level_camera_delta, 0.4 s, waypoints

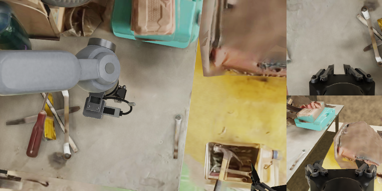R 312 1017 94, -11 58 81, 99 0 14, 90. L -86 1077 269, 2 100 4, -98 1 22, 27. Camera 1165, 0 97 25, 100 0 0

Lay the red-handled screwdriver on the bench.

L352487471497507504501
